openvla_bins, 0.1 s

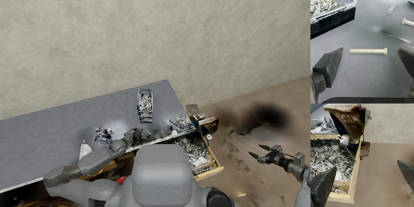R 591 271 974, -41 -20 89, 87 -39 31, 88. L -69 224 1272, 55 -20 81, 77 50 -40, 77. Camera 1166, -1 -62 -79

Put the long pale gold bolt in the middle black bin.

128 128 128 128 128 128 255 131 130 132 127 130 129 224
